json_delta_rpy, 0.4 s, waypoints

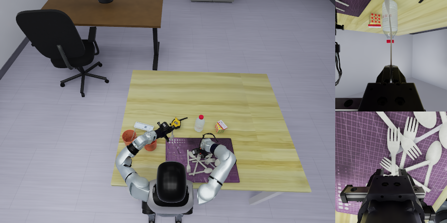R 290 -167 49, 1 5 -100, -95 -31 -3, 29. L 371 23 219, 59 -74 -31, 78 62 0, 1. Camera -184 20 1184, 57 4 -82, 9 -100 1

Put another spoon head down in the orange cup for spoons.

{"right": {"position": {"x": 2.7, "y": -13.7, "z": 1.2}, "rotation": {"roll": -3.4, "pitch": 0.4, "yaw": -1.5}, "grip": 0.37}, "left": {"position": {"x": -0.1, "y": 0.1, "z": 0.0}, "rotation": {"roll": 0.0, "pitch": 0.1, "yaw": 0.0}, "grip": 0.00}}
